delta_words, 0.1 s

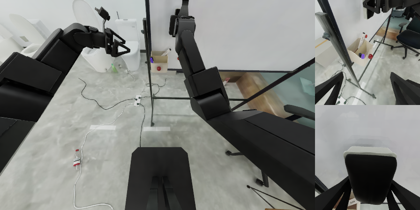R 110 188 596, 3 22 98, 100 3 -3, 54. L -160 233 474, 82 42 39, 43 1 -90, 85. Base. Camera 1337, 0 87 50, 100 0 0

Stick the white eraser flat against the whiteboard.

R right 2 down 1 away 9 tipright 1 close 5 L tipaway 0 close 1 B500500500
